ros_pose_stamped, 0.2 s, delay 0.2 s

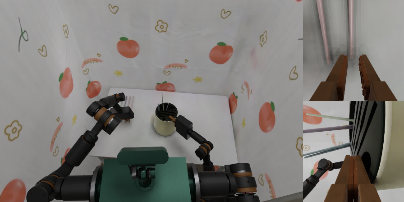R 421 -152 206, 74 65 -16, -12 -11 -99, 0. L 510 141 34, 2 -26 -97, -11 -96 26, 11. Camera -144 -33 1207, 57 0 -82, -2 -100 -2
right_pose: {position: {x: 0.4207, y: -0.1524, z: 0.2058}, orientation: {x: -0.696, y: 0.312, z: -0.266, w: 0.589}}
right_gripper: {position: 0.0000}
left_pose: {position: {x: 0.5096, y: 0.1415, z: 0.0340}, orientation: {x: 0.990, y: -0.055, z: 0.019, w: 0.130}}
left_gripper: {position: 0.0114}

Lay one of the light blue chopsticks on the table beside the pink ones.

right_pose: {position: {x: 0.4208, y: -0.1523, z: 0.2057}, orientation: {x: -0.696, y: 0.312, z: -0.266, w: 0.589}}
left_pose: {position: {x: 0.4862, y: 0.1245, z: 0.0348}, orientation: {x: 0.986, y: -0.010, z: -0.013, w: 0.167}}
left_gripper: {position: 0.0109}
